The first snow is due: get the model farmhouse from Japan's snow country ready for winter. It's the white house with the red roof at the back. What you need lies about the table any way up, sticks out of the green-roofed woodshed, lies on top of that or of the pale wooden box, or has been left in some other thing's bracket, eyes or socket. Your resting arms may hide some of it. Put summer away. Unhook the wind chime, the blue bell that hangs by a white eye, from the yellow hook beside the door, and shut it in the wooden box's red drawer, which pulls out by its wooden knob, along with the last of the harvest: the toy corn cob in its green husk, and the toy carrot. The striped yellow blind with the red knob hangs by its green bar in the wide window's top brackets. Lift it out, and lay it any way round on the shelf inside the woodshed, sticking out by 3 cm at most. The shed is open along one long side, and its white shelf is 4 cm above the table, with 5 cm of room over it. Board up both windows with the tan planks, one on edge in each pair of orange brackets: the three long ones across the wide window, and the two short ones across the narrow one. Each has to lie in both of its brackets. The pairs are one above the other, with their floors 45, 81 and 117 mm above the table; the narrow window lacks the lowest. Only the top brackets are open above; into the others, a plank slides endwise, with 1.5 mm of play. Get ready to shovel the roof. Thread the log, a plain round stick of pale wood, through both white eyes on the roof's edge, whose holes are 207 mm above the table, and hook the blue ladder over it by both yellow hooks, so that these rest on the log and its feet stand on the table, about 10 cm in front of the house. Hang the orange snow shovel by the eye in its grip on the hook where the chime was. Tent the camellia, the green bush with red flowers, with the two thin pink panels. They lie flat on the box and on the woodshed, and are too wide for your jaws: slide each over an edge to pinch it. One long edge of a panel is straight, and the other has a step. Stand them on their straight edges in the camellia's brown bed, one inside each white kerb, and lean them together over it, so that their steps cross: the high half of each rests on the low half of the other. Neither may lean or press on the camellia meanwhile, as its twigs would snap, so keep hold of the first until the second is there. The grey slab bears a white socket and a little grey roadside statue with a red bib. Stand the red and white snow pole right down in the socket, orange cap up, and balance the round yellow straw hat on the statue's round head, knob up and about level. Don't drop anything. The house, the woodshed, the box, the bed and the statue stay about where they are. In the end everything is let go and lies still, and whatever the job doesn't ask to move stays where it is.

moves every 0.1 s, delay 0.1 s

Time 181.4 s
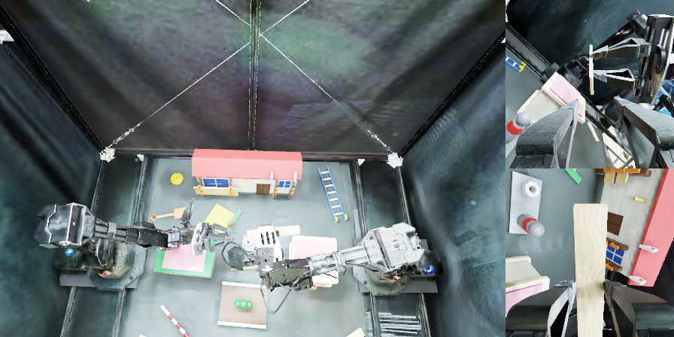C564 R524751319507574567514566426025 L496754318599485507494425434035

hold
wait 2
L509500502
L517499502
L524496503500500498500
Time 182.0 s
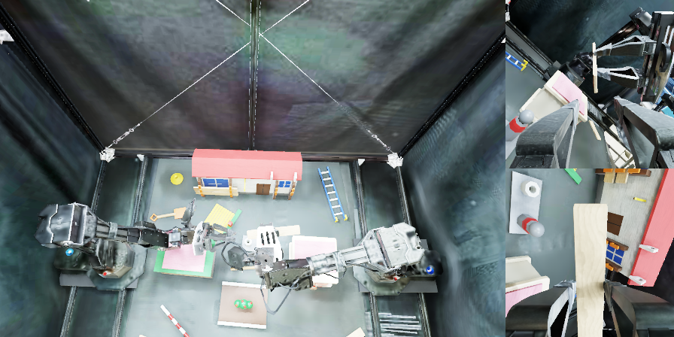C564 R524751319507574567514566426025 L498755319599487507495425434035

L527493503
L523492502
L520491502
L515492501
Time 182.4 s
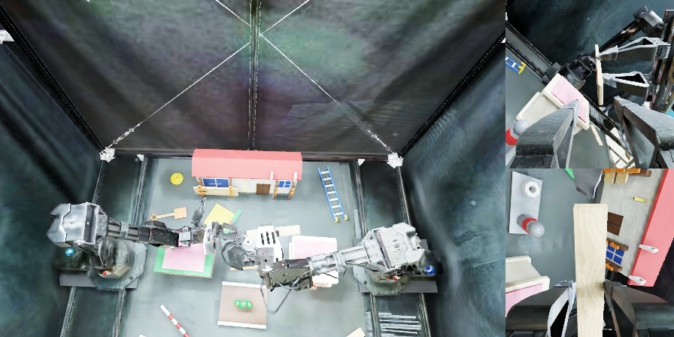C564 R524751319507574567514566426025 L505755319599486507494425434035

L512492501
L508492500
L505493500
L503493500500501498492
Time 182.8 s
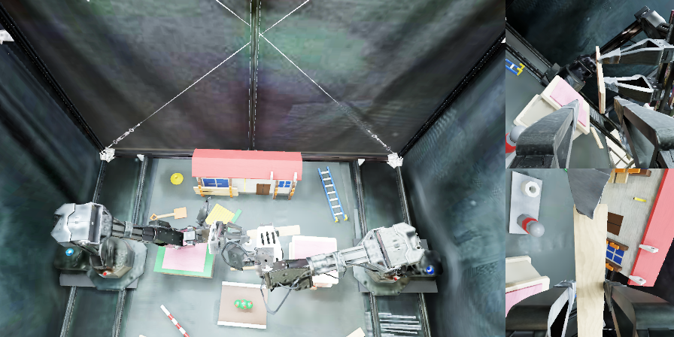C564 R524751319507574567514566426025 L508755319599486507495425434035

L503492500500501497492
L503492500500500497484
L503492500500500498484
L502494500500500498486
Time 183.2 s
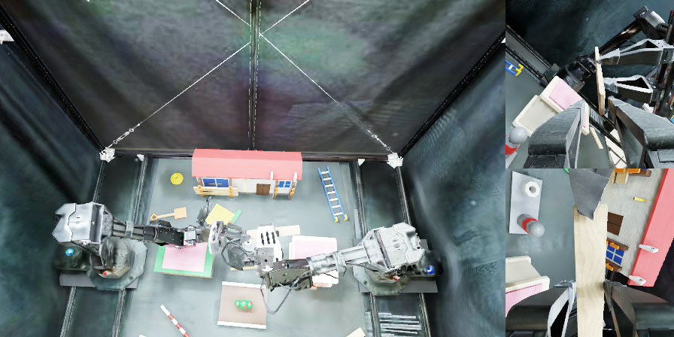C564 R524751319507574567514566426025 L508754320599485507494425434015

L501496499500500499489
L501497499500500499491
L500499499500500500495
R499500498
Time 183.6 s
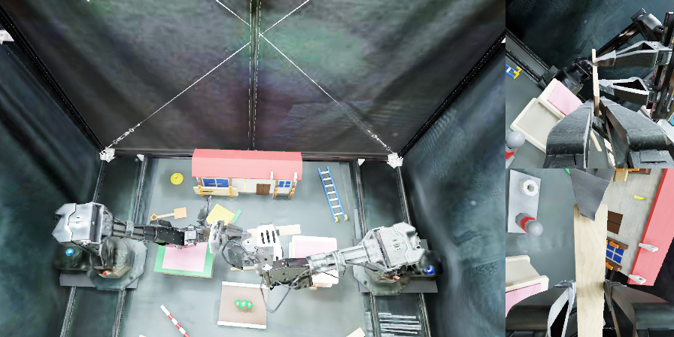C564 R524751320508574567514566426025 L508753320599485507493425434005

R499500498
R499500498
R499500498
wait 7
R499501499500500500514
R499501499500500501514
R499494494500500500510
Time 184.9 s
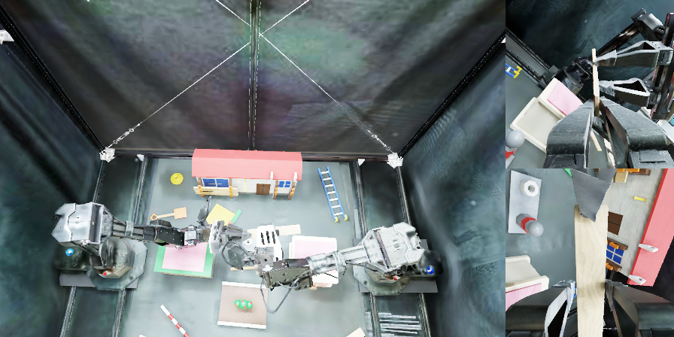C564 R523751319506574567515566426037 L509753320599485507493425434005

R500488492
R500482487
R499482485
R499486487
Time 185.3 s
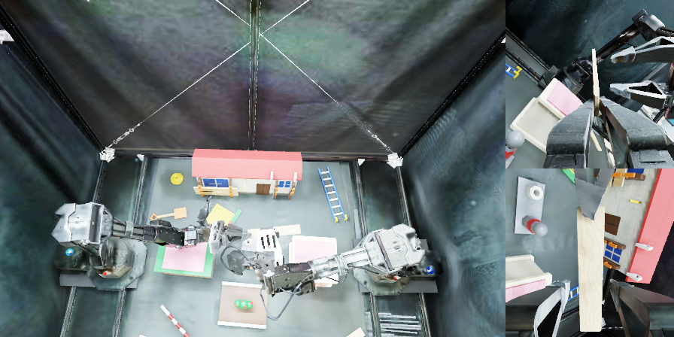C564 R523745314506574567514566426038 L509753320599485507493425434005

R499490490
R500496496
hold
R500503503
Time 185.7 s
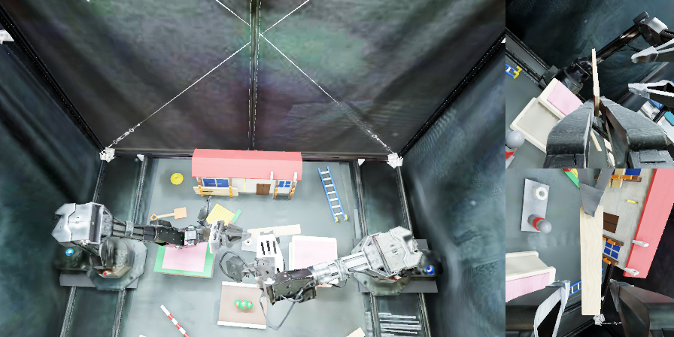C564 R523742311506574567514566426038 L509753320599485507493425434005

R500503503
R500503503
R500503503
R500502502
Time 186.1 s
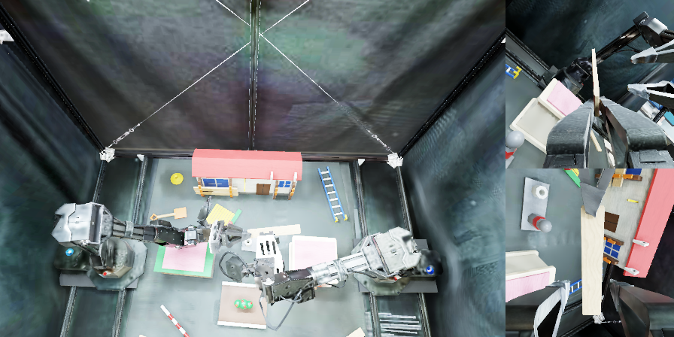C564 R523742311507574567514566426038 L509753320599484507493425434005

R500500503
R500500502
hold
hold
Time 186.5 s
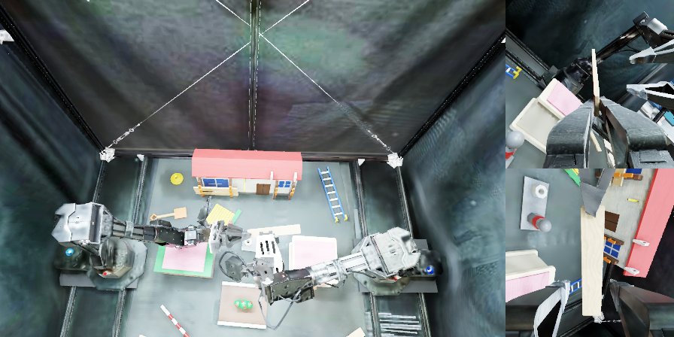C564 R523742311507574567514566426038 L508753320599484507493426434005

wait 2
R511497500496500503500 L492500509505499500496
R522494500491500506500 L484501516510497501496
R541489498484501511500 L469504531519495503496
R554487497479501515500 L459508538525494504496
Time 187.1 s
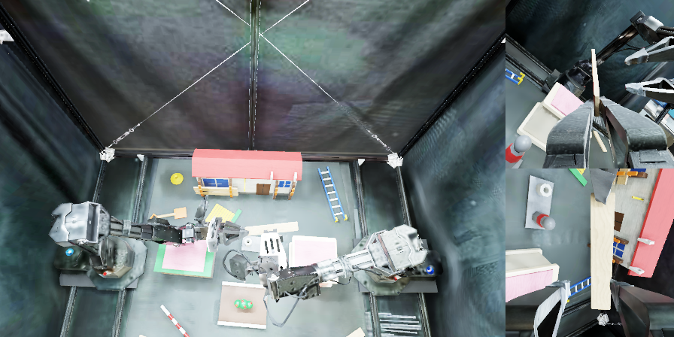C564 R529741311503580560511560421038 L504752324598484507494434425005

R562488494476500517500 L452512542528494505496
R564491492475499518500 L449516541529496506496
R565493490476499517500 L448520540526498504496
R564493488477498515500 L449522540522499503496
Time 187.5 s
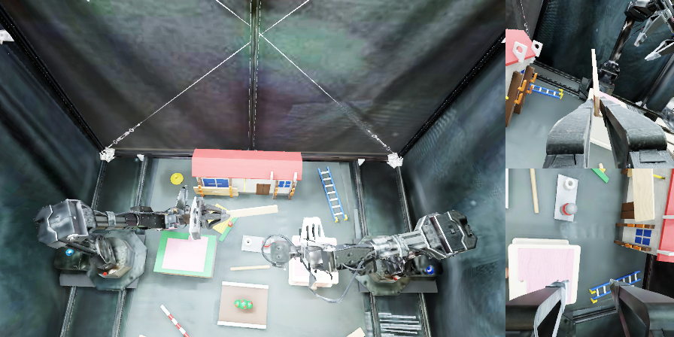C564 R550735309483592535500536407038 L488754339598484507501465406005

R562494486477499515500 L451524540515501503496
R561494485478500515500 L452528539511502504496
R551492488482499514500 L453531539509503506496
R541492490485498512500 L455531540508503508496
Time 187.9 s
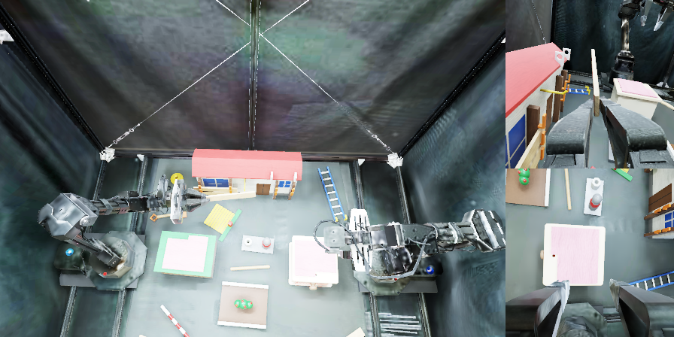C564 R572730306463592512495511401038 L471761353599485503501484401005

R528495493490498508500 L464527537509504509496
R518497494493498505500 L472525533509504510496
R508502495496498501500 L482521524508503509496
R501506496498498499500 L489517519506502507496
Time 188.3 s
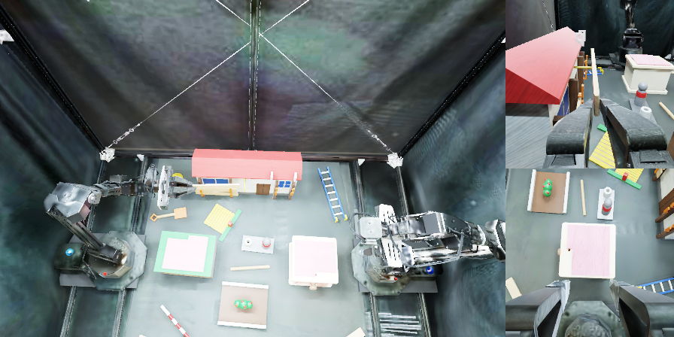C564 R581726305452588504496502400038 L460767365600495497497497400005

R498509497499499497500 L494512512503501504496
R496509496499499496500 L497508506
R496508496499498497500 L499506503
R496508496499498497500 L499505503
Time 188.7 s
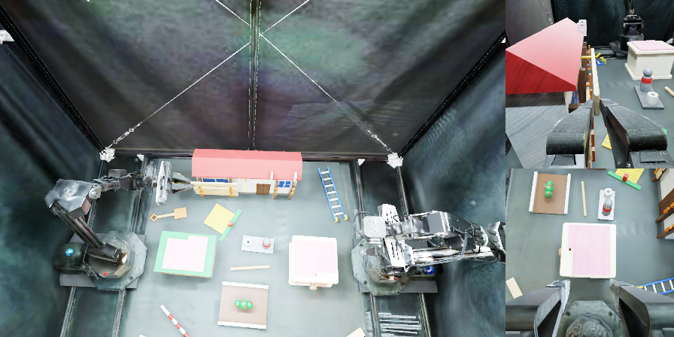C564 R581726305452588504496502400038 L459769367600498495496502400005

R496507497499499497500 L499505503497499501496
R497504498 L499505502497499501496
R499502499 L499504502
L499502502
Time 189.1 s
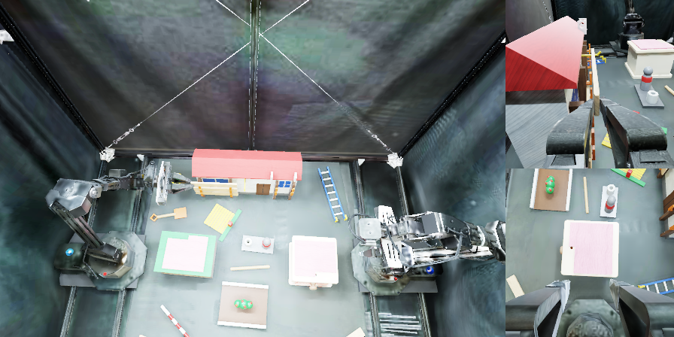C564 R580728304454589503497501400038 L459770367600499496496501400005

hold
hold
hold
hold
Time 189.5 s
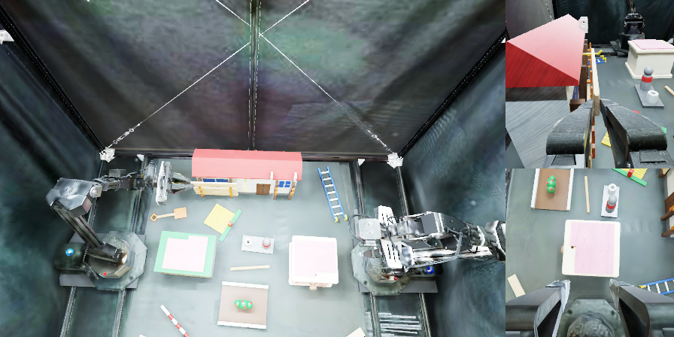C564 R580728304454589502497501400038 L459770368600499496496499400005

L500501501501500500496
L501502503503500500496
L501502504503500500496
L500503504
L500503505
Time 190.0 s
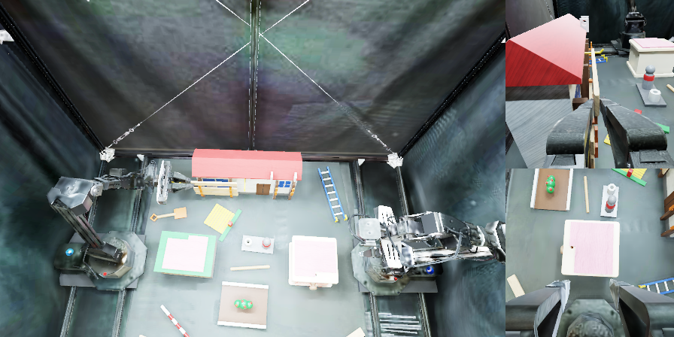C564 R580728304454589503497501400038 L459771369600499496496501400005

L500502507
L500501504
hold
hold
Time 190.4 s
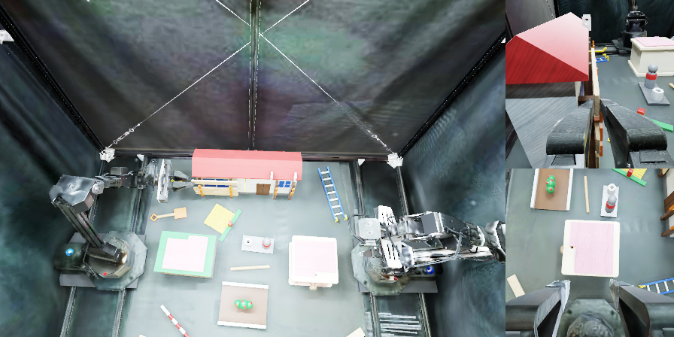C564 R580728304454589503497501400038 L459772370600499496496501400005

hold
L500503501
L500506501
L500507501
L500508501
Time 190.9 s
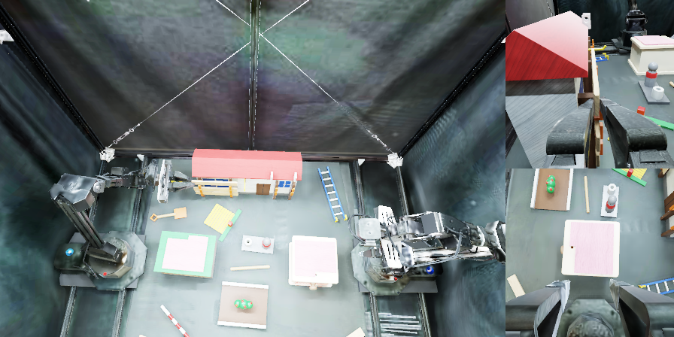C564 R580728304454589502497501400038 L459773370600499496496502400005

L499509501
L499510500
L499510500
L500509500
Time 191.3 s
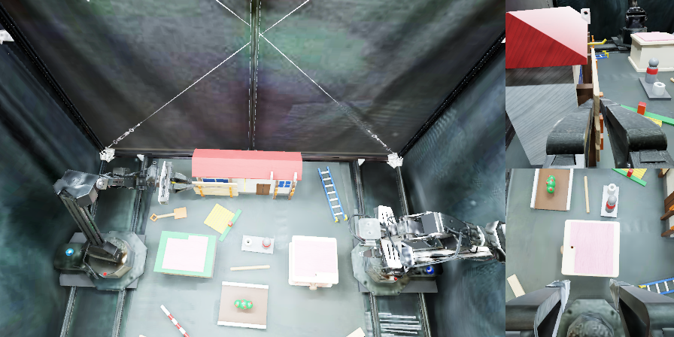C564 R580728304454589502497501400038 L459777370600499496496502400005

L500506500
L499503500
hold
hold
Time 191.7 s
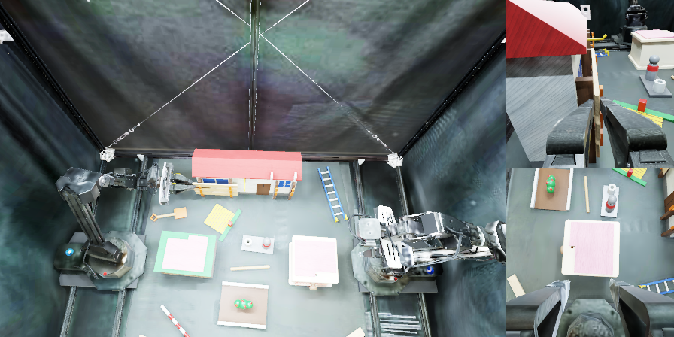C564 R580728304454589502497501400038 L459778370600499496496502400005

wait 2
L500500500501499500514
L500500499501499500513
L499500500500499500510
L500501497
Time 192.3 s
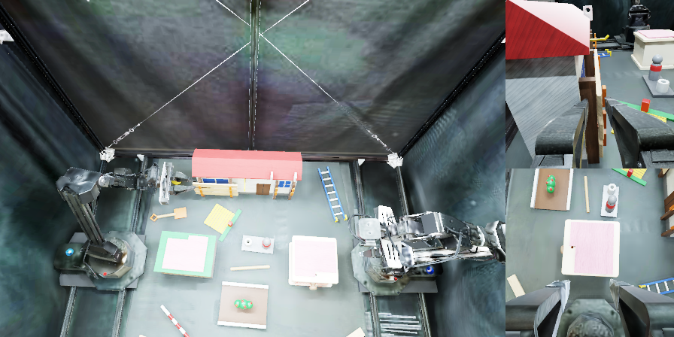C564 R580728304454589502497501400038 L459778371600499497497503400016

L500501498
L500500498
L492500498
L483500498
L475498502500499502500
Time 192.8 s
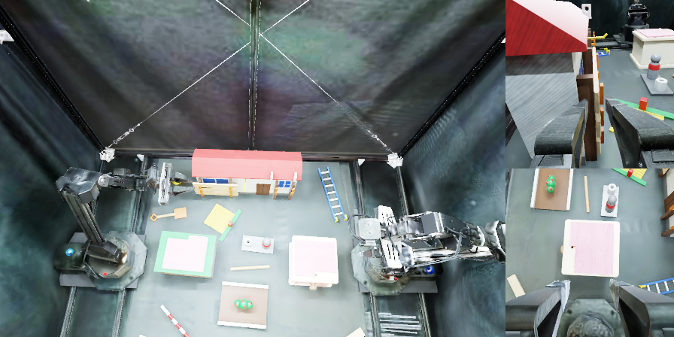C564 R580728304454589502497501400038 L457779370600500497497502400017

L472497504500498505500
L481492512501491512500
L490490520502485518500
L496483529503478520500
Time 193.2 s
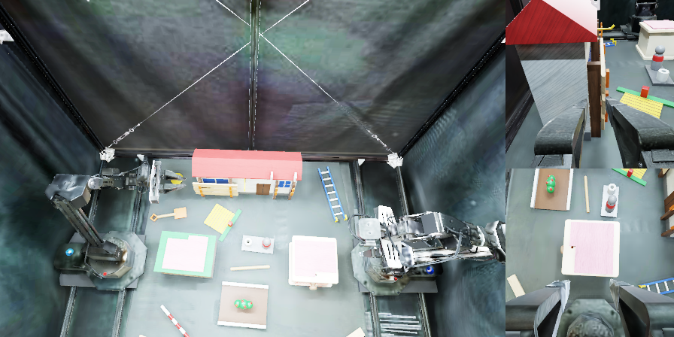C564 R580728304454589502497501400038 L449777375599513507506502400017

L496479535503473520500
L497470540503470516500
L496463543503467512500
L500453544503465506500
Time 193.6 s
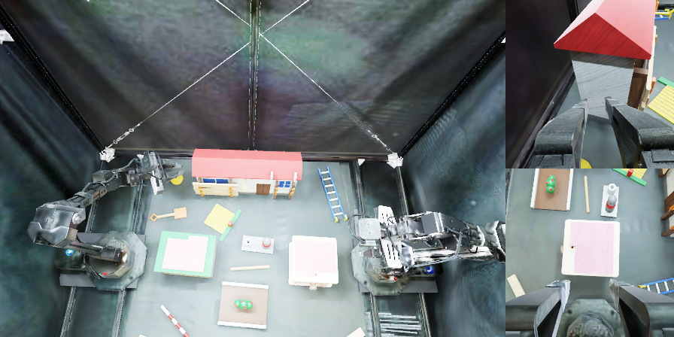C564 R580728304454589502497501400038 L448770387585534540539508408017

L504443545504464502500
L513441536500465497500
L520441528496465494500
L528451513491469493526
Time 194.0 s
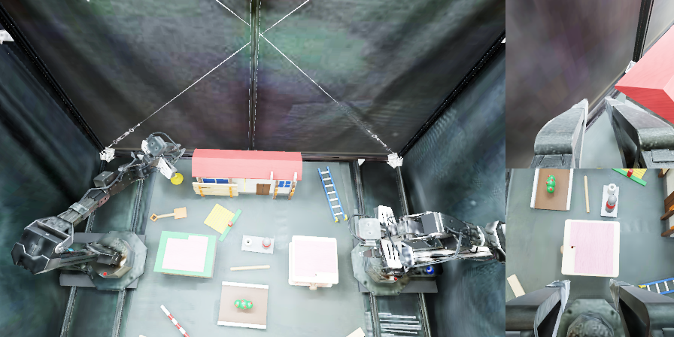C564 R580728304454589502497501400038 L450754400560536571574508434017

L532461501489472492526
L538475485483474492515
L542486475480475494500
L544497461477476496500
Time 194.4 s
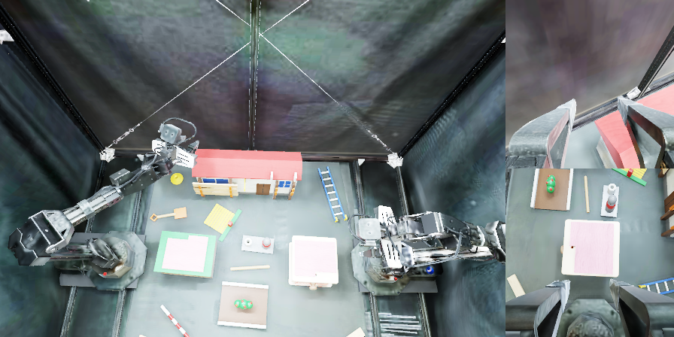C564 R580728304454589502497501400038 L461746396537548580592491463042

L543504454476476497500
L540512448476476499500
L536517446477476500500
L534522446479476501500
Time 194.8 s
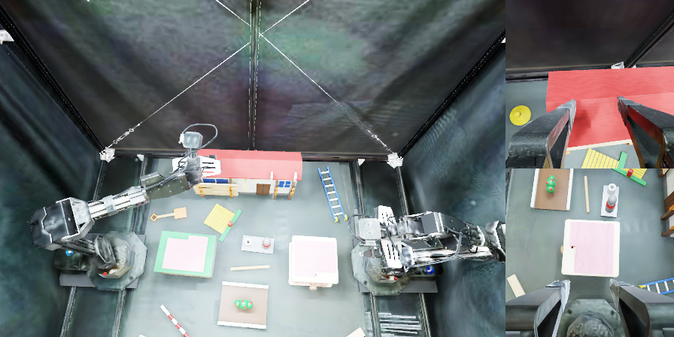C564 R580728304454589502497501400038 L474752379515571569598483497042

L532526446481475502500
L530533450483473503500
L528537453485471502500
L526542459489469502500
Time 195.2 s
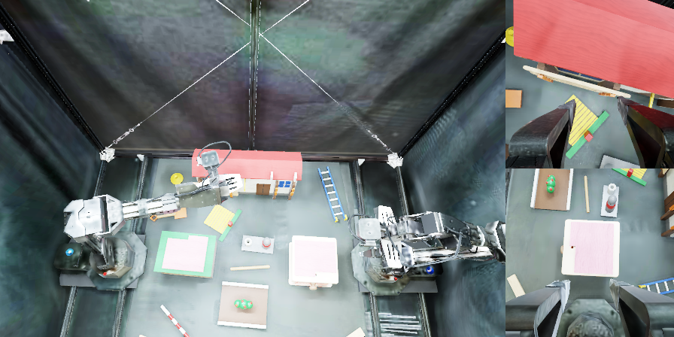C564 R580728304454589502497501400038 L483766361491585551594489534042

L524546463491468503500
L522550466495468504500
L519551468497467504500
L516546472499471504500
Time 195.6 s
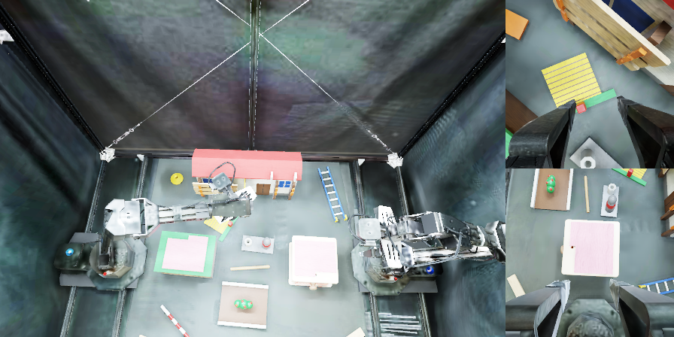C564 R580728304454589502497501400038 L489785348468588535571498570042

L512539476501476504500
L509527482502483503500
L507517487502488501500
L506506493502494500500
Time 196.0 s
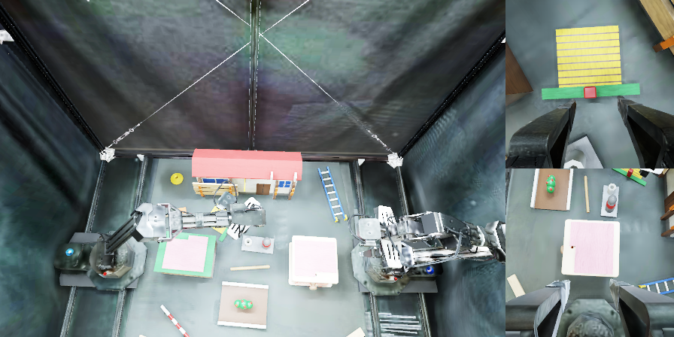C564 R580728304454589502497501400038 L491799342456586525551501586042

L505499496
L505494499
L504493499
L504493499
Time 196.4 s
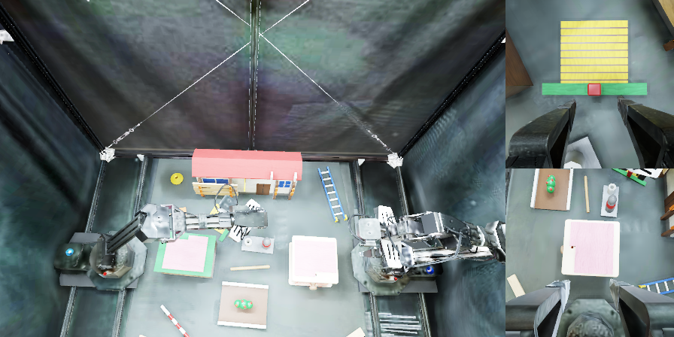C564 R580728304454589502497501400038 L491800341455586524550501587042

L504493499
L504494499
L503495499
L501497500
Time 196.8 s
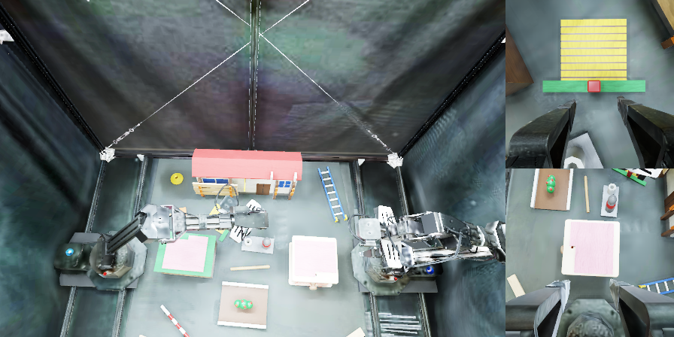C564 R580728304454589502497501400038 L492799340456586525550500587042

L501498501
hold
hold
hold
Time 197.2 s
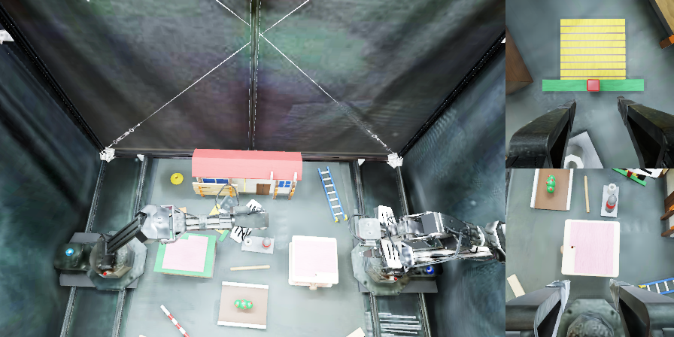C564 R580728304454589502497501400038 L492799341456586526550500587042

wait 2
L495507502
L491515503500502499500
L488519504
L488516505
L490512505
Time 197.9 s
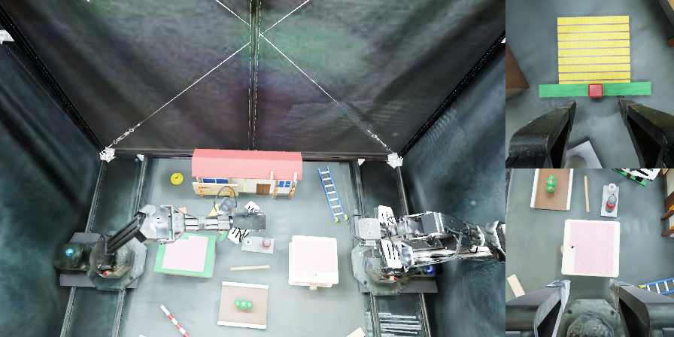C564 R580728304454589502497501400038 L490805341457586527552500585042

L491509505
L493504505
L495501504
L496499503500500500492
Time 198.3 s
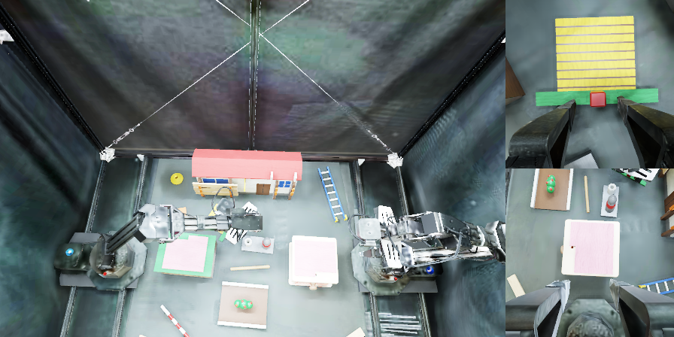C564 R580728304454589502497501400038 L489807342457586527552499585042

L496499503500500500492
L496500503500499500484
L497500502500499500484
L497500502500499500484
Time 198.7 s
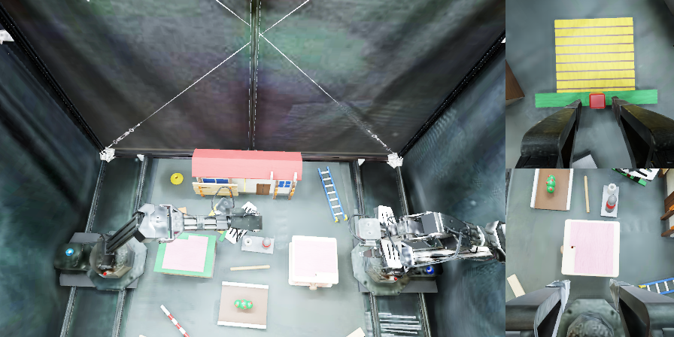C564 R580728304454589502497501400038 L488807342457586527552499585023

L498500501500500500486
L499499501500500500488
L500500500500500500489
L500500500499500500494
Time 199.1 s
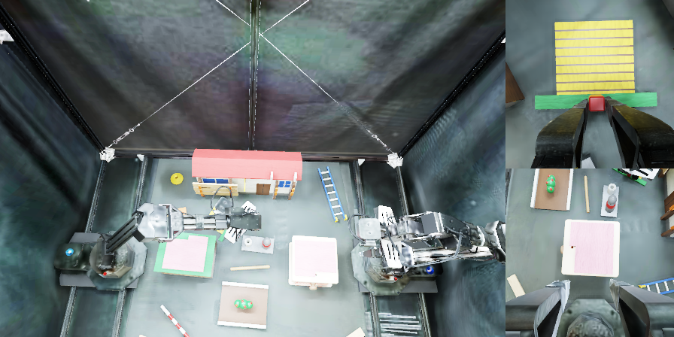C564 R580728304454589502497501400038 L488807342457586527552499585015

L500500500500500500494
L500500500500500500493
hold
hold
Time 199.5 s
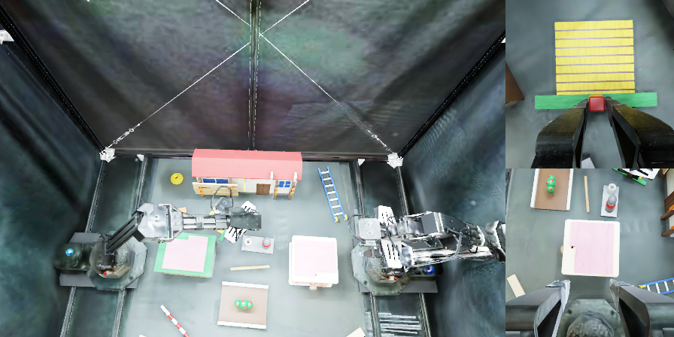C564 R580728304454589502497501400038 L488807342457586527552499586015

hold
L500494500
L500487500
L500476500
L502468500
L511457493500502500490
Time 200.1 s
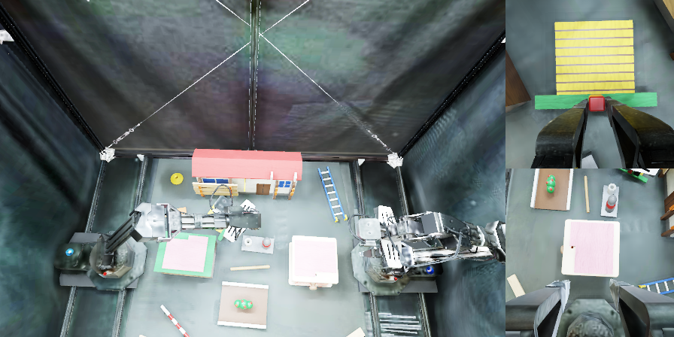C564 R580728304454589502497501400038 L487801342456586527552500586015

L518450486501504500490
L521445475502508501490
L521444465502511501490
L514448456502516503490
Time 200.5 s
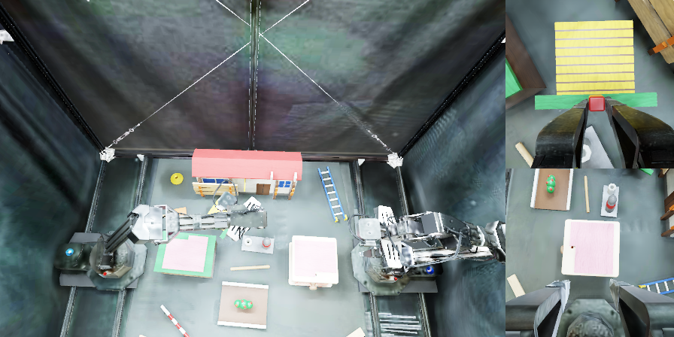C564 R580728304454589502497501400038 L493783337457585530557500582015

L508452451501520504490
L499463445501525506490
L493471440501528506490
L486484437502529505490
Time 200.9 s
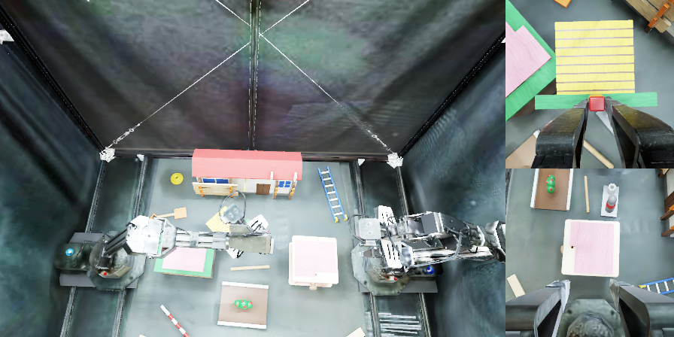C564 R580728304454589502497501400038 L493770320461582542577504564015

L481495436502529505490
L477501437502527504490
L474505440503525504490
L470508442503523503490
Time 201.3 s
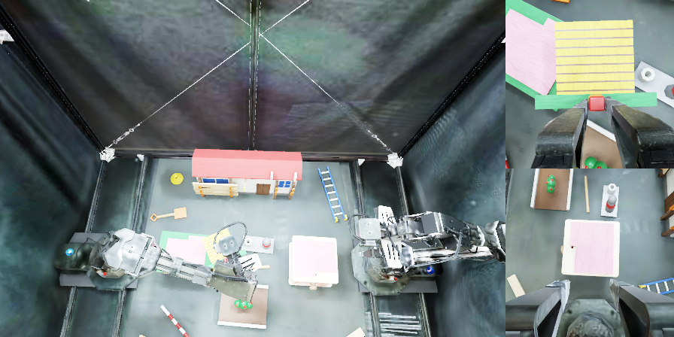C564 R580728304454589502497501400038 L486769298472579555593507536015

L468510443502523502490
L464510446500521500490
L461511448500519499490
L456514452497516498490
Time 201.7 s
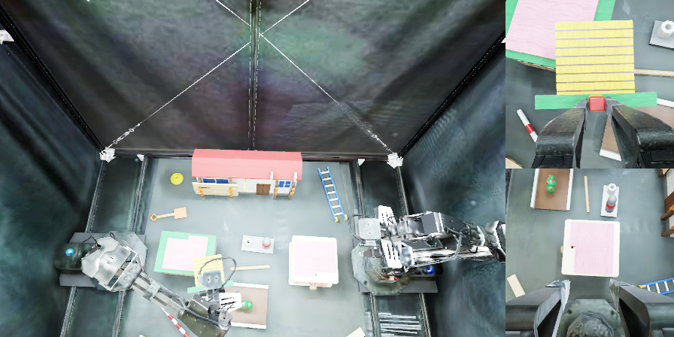C564 R580728304454589502497501400038 L473772279487578561599508512015

L453517455494514497490
L455531469492511496490
L459544481491509495490
L467547494493507496490
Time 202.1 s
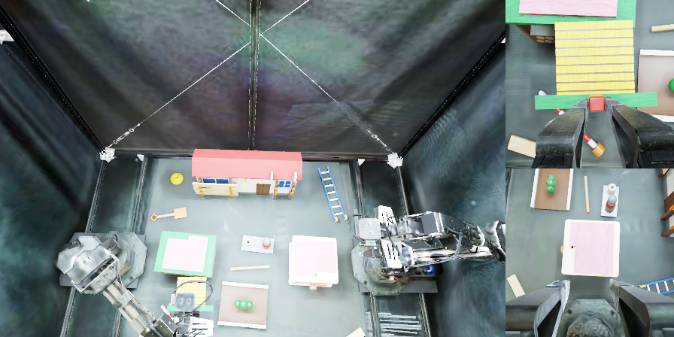C564 R580728304454589502497501400038 L458781268500584554600502498015

L474544501496507498490
L481533503498506500490
L486525503499505500490
L492515502
